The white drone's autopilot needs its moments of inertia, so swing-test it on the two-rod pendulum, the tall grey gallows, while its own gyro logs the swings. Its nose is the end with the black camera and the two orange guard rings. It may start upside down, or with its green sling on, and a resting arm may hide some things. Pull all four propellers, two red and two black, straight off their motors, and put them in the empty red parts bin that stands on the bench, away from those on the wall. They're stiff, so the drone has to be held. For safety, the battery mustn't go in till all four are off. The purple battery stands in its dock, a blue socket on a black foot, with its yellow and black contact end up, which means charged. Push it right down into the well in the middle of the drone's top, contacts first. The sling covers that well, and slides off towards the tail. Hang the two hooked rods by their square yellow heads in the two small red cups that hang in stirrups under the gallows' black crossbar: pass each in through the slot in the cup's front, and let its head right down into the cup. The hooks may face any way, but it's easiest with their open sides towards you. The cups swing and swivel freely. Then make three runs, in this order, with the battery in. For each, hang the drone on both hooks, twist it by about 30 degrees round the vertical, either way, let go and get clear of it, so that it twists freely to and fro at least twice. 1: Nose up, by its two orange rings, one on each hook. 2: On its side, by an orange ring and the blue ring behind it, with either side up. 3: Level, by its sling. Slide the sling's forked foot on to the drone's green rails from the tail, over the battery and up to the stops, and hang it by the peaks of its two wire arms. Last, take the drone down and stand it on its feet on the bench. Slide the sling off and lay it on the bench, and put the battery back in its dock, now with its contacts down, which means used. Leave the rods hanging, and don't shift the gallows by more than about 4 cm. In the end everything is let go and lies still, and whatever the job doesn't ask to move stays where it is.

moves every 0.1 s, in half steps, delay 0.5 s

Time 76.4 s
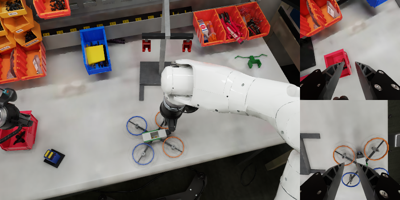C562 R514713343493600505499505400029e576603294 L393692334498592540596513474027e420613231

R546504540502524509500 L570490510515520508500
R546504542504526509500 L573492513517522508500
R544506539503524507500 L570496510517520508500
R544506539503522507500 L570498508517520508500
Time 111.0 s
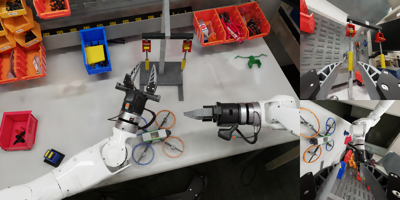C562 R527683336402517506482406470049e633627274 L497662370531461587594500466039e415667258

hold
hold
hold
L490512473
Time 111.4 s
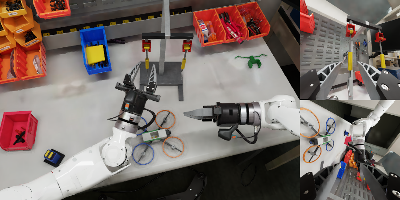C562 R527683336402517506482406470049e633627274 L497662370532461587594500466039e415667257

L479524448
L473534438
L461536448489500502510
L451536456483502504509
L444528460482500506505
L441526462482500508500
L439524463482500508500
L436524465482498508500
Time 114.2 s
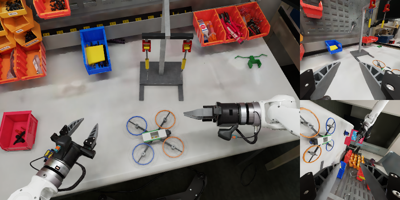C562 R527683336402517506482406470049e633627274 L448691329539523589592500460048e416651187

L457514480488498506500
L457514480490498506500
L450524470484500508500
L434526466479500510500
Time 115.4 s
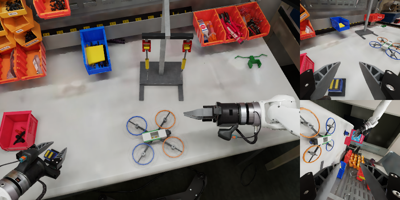C562 R527683336402517506482406470049e633627274 L423703313536554576591499458048e419646182

L476510488493500504500
L482510490493500503500
L485506492
L485506494495500503500
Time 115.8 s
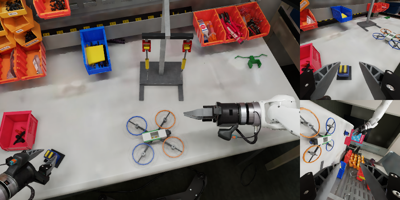C562 R527683336402517506482406470049e633627274 L413708307533564569591499458048e419644183

L487506495
L489506495496500501500
L487506493
L491504496
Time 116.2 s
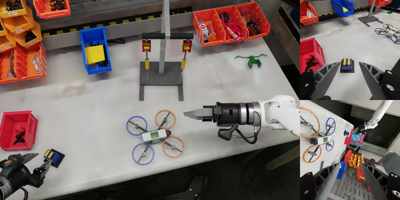C562 R527683336402517506482406470049e633627274 L409709304532568566591499458048e418644184

L496502499
hold
hold
L504514511500500502500
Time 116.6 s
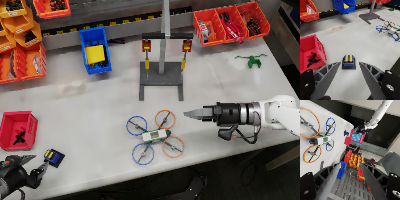C562 R527683336402517506482406470049e633627274 L407710303531570564591499458048e418644185

L508526520
L515528522
L509516512
L508512510
L506512512
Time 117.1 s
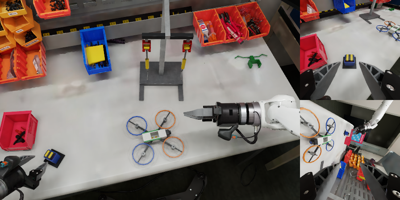C562 R527683336402517506482406470049e633627274 L405711303531571564591499458048e417644185

L507514512498500501500
L507512512
L508510510
L506510510
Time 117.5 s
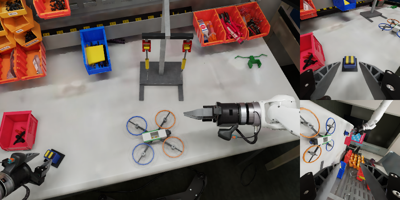C562 R527683336402517506482406470049e633627274 L407715306530571564591499458048e416645188

L506512510
L504508507500500500460
L501504502500500500460
L502500500500500500465
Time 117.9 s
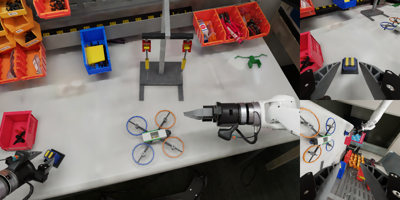C562 R527683336402517506482406470049e633627274 L408717308529572563591500458048e415646190

L502500500500500500471
L502500500500500498471
L500500500500500498471
hold
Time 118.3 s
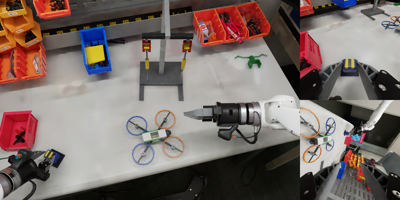C562 R527683336402517506482406470049e633627274 L409719310529572563591500458032e414646191

hold
hold
hold
L500462500
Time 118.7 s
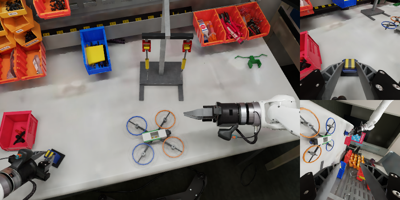C562 R527683336402517506482406470049e633627274 L409719310529572563591500458030e414646191

L500424500
L510402509501496494490
L522406511499494487490
L538416513495492476490
L545420517493488470490
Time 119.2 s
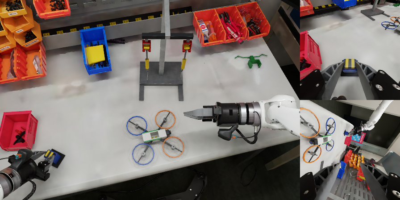C562 R527683336402517506482406470049e633627274 L409718310530572563591499458030e414646191

L547424517493488468490
L547422517493488468490
L548426515491488467490e494494517
L552426516493488468490e497480514
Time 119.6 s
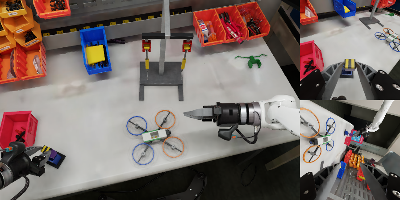C562 R527683336402517506482406470049e633627274 L413702310534571561592490462030e414646190

L556454515491488469490
L562474515490490471490
L544492506492494482490
L544498506494494482490e509466498
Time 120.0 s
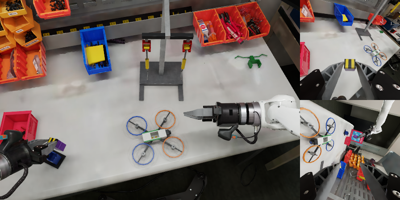C562 R527683336402517506482406470049e633627274 L423687313545566560589464472030e413647193

L559496512496492474490e512460494
L552506506494494480490
L552508506498496481490
L563496513506494475490
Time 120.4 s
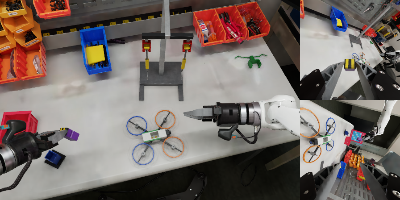C562 R527683336402517506482406470049e633627274 L434677316554558561581445481030e412644195

L554500506503496478490
L554502506503496478490e504484499
L562496515506494473490e504488501
L554506505503496478490
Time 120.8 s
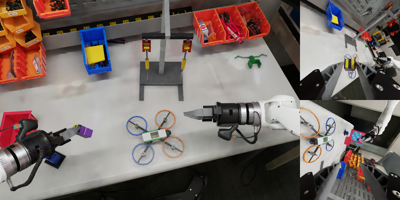C562 R527683336402517506482406470049e633627274 L445676319560550563572431486030e414638194

L556504505503496478490
L565496513507494471490
L556500507504498476490
L558502505504498476490
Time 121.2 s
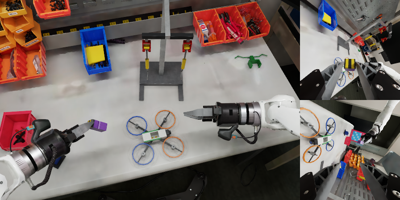C562 R527683336402517506482406470049e633627274 L456674322564535568559421485030e415636194

L565496513507494471490
L558500505504498476490
L558506507504498476490
L565508513507494471490
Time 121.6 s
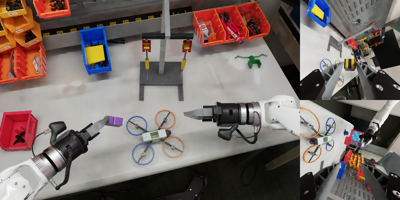C562 R527683336402517506482406470049e633627274 L466674324566522572546413484030e414636195

L555512503504498476490
L552518504504498476490
L556524513507494471490
L552522504504498476490
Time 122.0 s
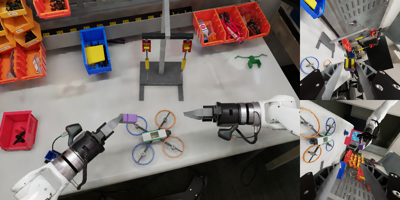C562 R527683336402517506482406470049e633627274 L477674326567508574531407482030e412641198

L547526503503498478490
L544528506505496477490
L546534505504498476490
L526520504501498486490
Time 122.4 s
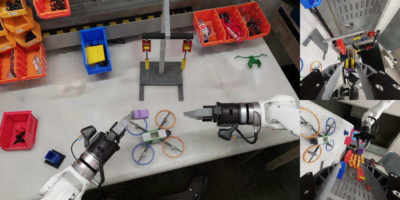C562 R527683336402517506482406470049e633627274 L486675329563493578516404478030e408649206

L520516503501498488490
L518514504505498489490
L522520503503498488490
L516516504502498490490
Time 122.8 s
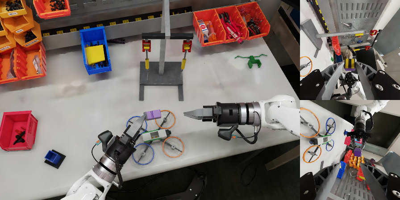C562 R527683336402517506482406470049e633627274 L498681331557478579498403474030e407666216

L516512502502500492490
L512510503501498494490
L512508503501498494490
L512508501501500494490
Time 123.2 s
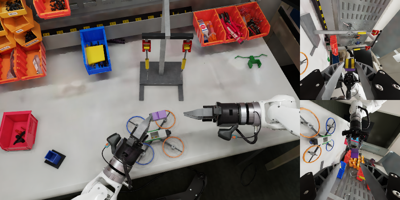C562 R527683336402517506482406470049e633627274 L501684332554472579490404473030e408675221

L510508500501500494490
L506504501
hold
hold
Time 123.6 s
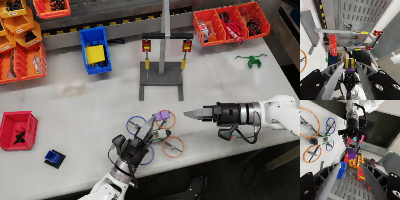C562 R527683336402517506482406470049e633627274 L504687333551467580485405471030e411682224

hold
R479504501
R463508502
R462508497498500500500
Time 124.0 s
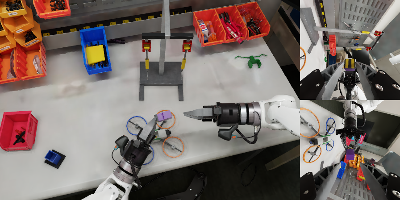C562 R527683336402517506482406470049e633627274 L506688333550466580481406471030e412685225

R478504497
R482502498
R479504501
R480504499
R484504498500500498500
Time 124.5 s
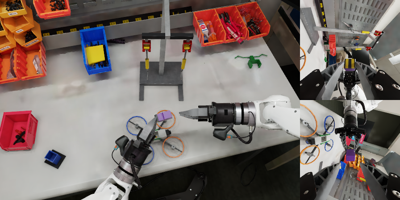C562 R522684337402517506482406470049e632627277 L506688333550466580482406471030e412685225

R484504500
R484504500
R484504498498500500500
R490502500
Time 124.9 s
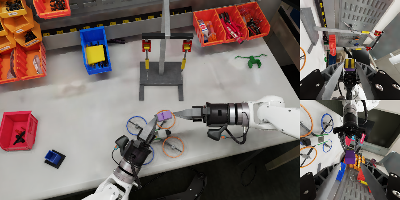C562 R518685337402517506482406471049e631627279 L506688333550465580482406471030e412685225

R494502499500500498460
R498502500500502498460
R500500500500500500465
R500500500500500500471
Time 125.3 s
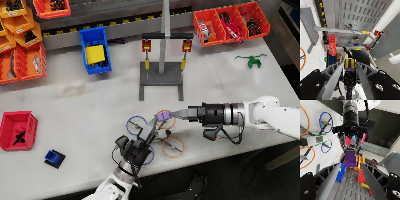C562 R515685337402518506481406471049e629626281 L506688333550465580482406471030e412685225

R500500500500500500471
R500500500500500500471
hold
hold
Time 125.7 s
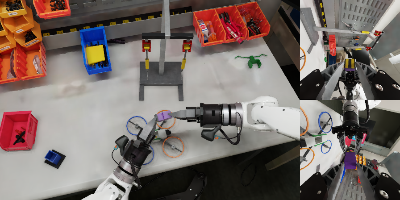C562 R514686337402519507480406471029e629626281 L506688333550465580482406471030e412685225

hold
hold
L500500500500500500518
L500500500500500500518
L500500500500500500515
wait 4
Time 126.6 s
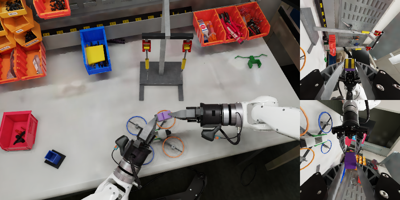C562 R514686337402519507480406471029e629626281 L506688333550465580482406471038e412685225

L483510476501502502500
L466520453503504505500
L467528457
L470522472501508513500
L466514478508516518500
R496510491503504486490 L456508494513518526500
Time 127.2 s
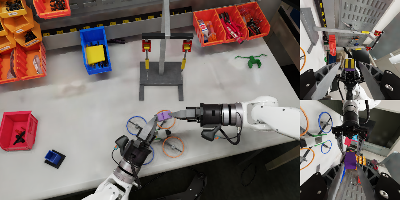C562 R514686337402519507480406471029e629626281 L505688332550465579482406470046e412685225

R490522481509508471490 L460504503512520527500
R486520474510508465490 L459498507514522528500
R488520473510508465490 L459500507514522528500
R488520473510508467490 L457500508514520528500
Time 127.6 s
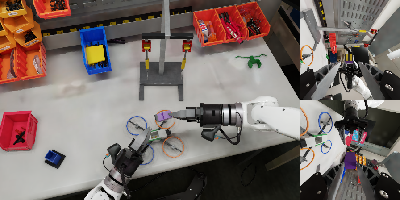C562 R514686337402519507480406471029e629626281 L501691325555465576484406469046e409678220

R488522471508508467490 L457498508516520528500
R486522470508506465490 L459498507516520528500
R486520472508506465490 L459496509514520526500
R486520472506506464490 L461496509514520526500
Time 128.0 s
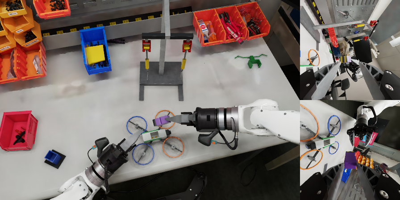C562 R513690334408537514460414468029e626618277 L493692323574472561496408462046e407670218

R486522472506506464490 L460496511514520528500
R486522472504506464490 L461496509514518528500
R484522472504506464490 L460494511516516526500
R483516484502504464490 L461494509516516528500
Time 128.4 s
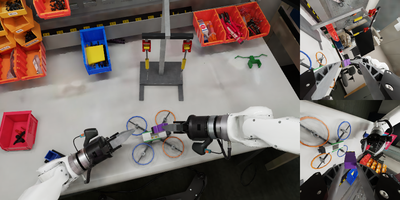C562 R511696329421558522438428468029e618606272 L486692323588482545506412453046e407669221

R485516494500502463490 L461494509514516528500
R484508517500502465490e417482513 L461492509514514528500
R483506527500502465490e417490522 L463494510515512530500
R480504534498502465490 L463492510515510530500
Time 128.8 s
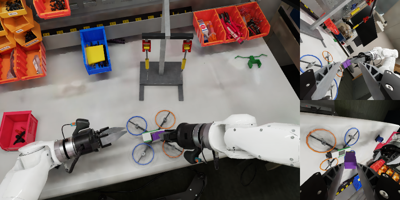C562 R509701325438573528422445471029e607596269 L480693323595495531514418444046e407670225

R480506534496500466490 L463492510515508530500
R479506536496498466490 L463494508515508530500
R482506535496498466490 L464494506514508530500
R484502523498500481490 L464496506513506532500
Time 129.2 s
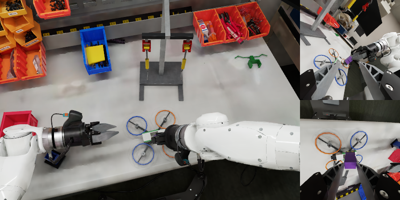C562 R507705325464588529408471475029e587590269 L471693323597516518524430433046e407669232

R491500510 L463496508515504532500
L464494506517502533500
L464494504517502533500
L464496504517502535500
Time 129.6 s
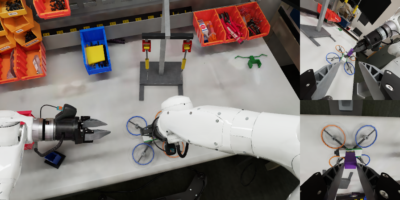C562 R505706331488596526403495476029e570590274 L464693324592535514533443425046e407665236

L464496504517500535500e495468478
L469496503515500530500e495470476
L471494501514500526500
L477496503511500521500
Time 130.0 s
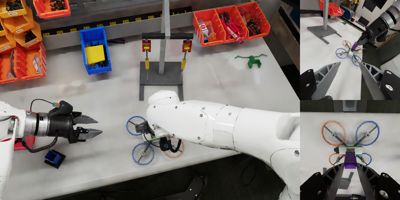C562 R503706333493596526403499476029e564592275 L457693326584552516541458419046e407662236

L487498501506500512500
L489500502506500510500
L485500501507498514500
L484498500507500514500
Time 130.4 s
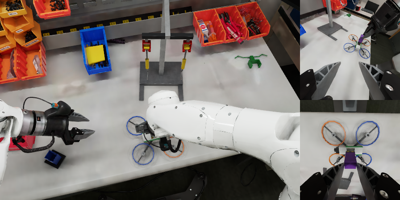C562 R504707333493596526403500476029e564592275 L449692326568570523549480415046e406656233

L485498501507500514500
L485500501507500514500
L492498500504500507500
L496498501
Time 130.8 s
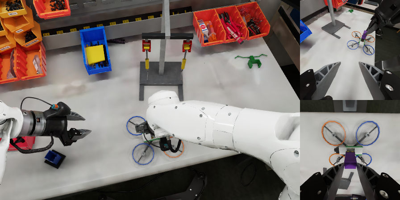C562 R504707333493596526403500476029e563592275 L446692327560575527551490414046e406655230

hold
hold
R499504498
R499510498
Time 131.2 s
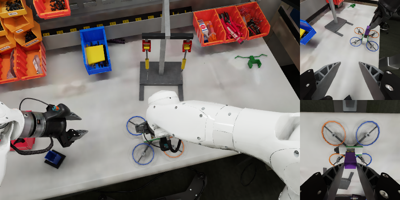C562 R504707333493596526403500476029e563592275 L443692327553579530551499414046e406654228

R499514498500498500490
R497514497
R499510498
R498508500
R498510500
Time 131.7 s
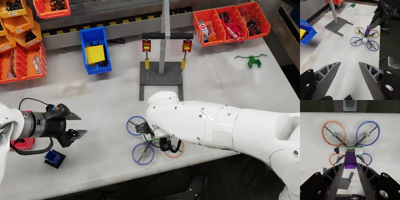C562 R504707333493596526403500476029e563592275 L443692327553579531551499414046e405654228

R500512500
R500512500
R500512502
R498508500
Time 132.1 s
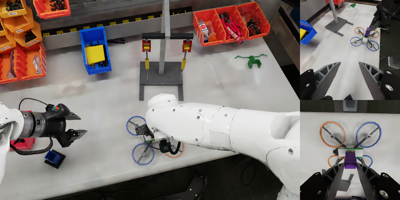C562 R503709332493596526403500475029e562592276 L443692327553579531551499414046e405654228

hold
hold
hold
R498514501
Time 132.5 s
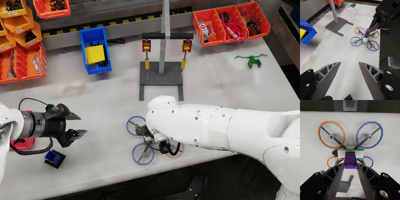C562 R503712332493596526403500475029e562593277 L443692327553579531551499414046e405654228

R498524501
R502520500
R502516500
R500516500
R500518500
